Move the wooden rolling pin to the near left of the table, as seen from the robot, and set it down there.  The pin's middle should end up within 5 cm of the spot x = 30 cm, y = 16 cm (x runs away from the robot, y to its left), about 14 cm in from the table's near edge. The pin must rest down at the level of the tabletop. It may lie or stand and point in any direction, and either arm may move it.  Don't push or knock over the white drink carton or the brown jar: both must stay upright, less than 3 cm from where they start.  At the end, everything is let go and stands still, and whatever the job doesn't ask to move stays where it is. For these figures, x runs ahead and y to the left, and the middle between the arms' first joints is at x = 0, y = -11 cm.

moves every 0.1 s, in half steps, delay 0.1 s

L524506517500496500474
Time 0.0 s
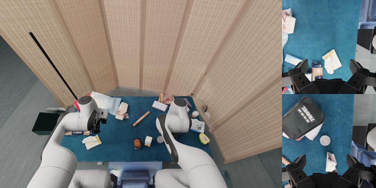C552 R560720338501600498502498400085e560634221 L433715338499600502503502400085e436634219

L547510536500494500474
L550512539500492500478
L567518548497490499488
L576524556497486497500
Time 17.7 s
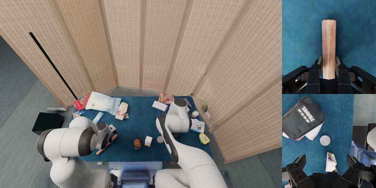C552 R560720338501600498502498400085e560634221 L437790335500600500576500435025e434630284

hold
hold
hold
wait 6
L501502497500500500525
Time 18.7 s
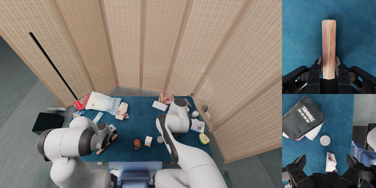C552 R560720338501600498502498400085e560634221 L438790336500600500576500435025e434630284

L501502497500500500525
L501502497500500500525
L500500500500498500517
L499496504503498501508
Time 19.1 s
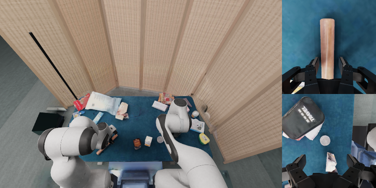C552 R560720338501600498502498400085e560634221 L438791335500600499576500435050e434631285

L497494505
L499494504
L500494500
L500494500
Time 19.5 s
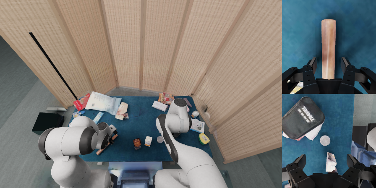C552 R560720338501600498502498400085e560634221 L438791335499600500576501435050e434631286

L499496498
L497496499
L499496498
L500470500
L500446500
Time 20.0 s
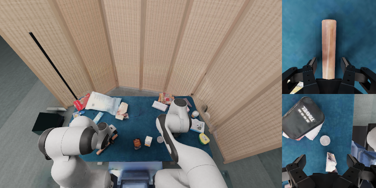C552 R560720338501600498502498400085e560634221 L438791336499600501576501435050e434630283

L499404498
L496368495
L494342494
L493328492
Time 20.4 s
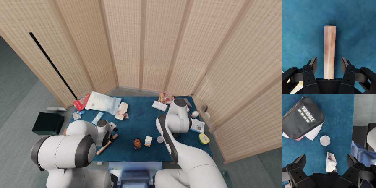C552 R560720338501600498502498400085e560634221 L438775338498600500577501436050e436627264

L498346486
L503370484501506497500
L507420483501506496500
L510460484498506494500
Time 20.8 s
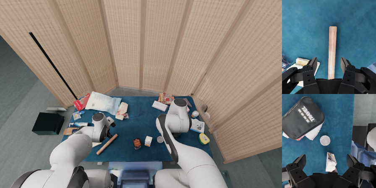C552 R560720338501600498502498400085e560634221 L437757338497600502577504436050e437626244

L510488484496504495500
L510504484494504494500
L510508484494504494500
L510506486494504495500
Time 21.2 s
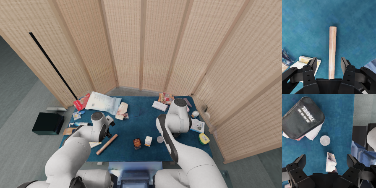C552 R560720338501600498502498400085e560634221 L437755338498600502577503436050e438627238

L507506489496504495500
L505504494
L501502497
hold
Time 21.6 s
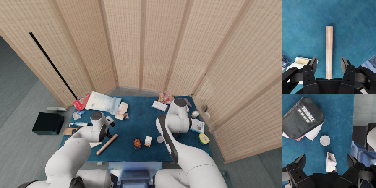C552 R560720338501600498502498400085e560634221 L438756336500600501576500435050e438627238

hold
hold
hold
hold
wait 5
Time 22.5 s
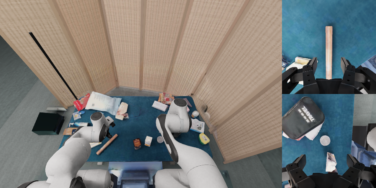C552 R560720338501600498502498400085e560634221 L438756336500600501576500435050e438627238

hold
hold
hold
hold
